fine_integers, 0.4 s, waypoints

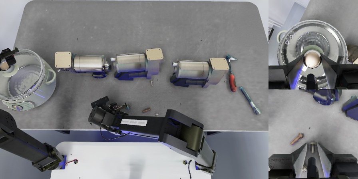R 236 117 16, 57 28 -77, 44 -90 1, 28. L 350 491 204, 23 13 -96, 49 -87 0, 45. Camera 9 -13 861, 35 0 -94, 0 -100 0
23573,11695,1610,-27518,-6467,-9913,2754,35017,49088,20441,-29497,-7692,-3971,4527

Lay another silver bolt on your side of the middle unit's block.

23949,11773,690,-27602,-6356,-9889,2774,35250,49156,19585,-29563,-7699,-3826,2043
